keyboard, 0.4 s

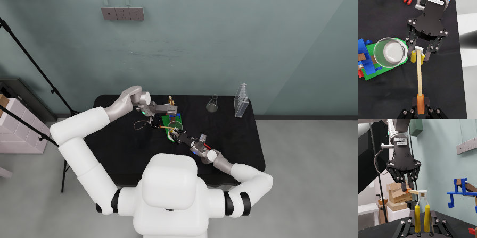R -14 1031 541, -82 -36 44, 44 9 89, 27. L -95 979 551, 26 96 -3, -10 -1 -99, 11. Camera 1243, 1 85 52, 100 -2 0

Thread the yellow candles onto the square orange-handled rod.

R> d5 r1 w1 q8 l8 x27 L> x11
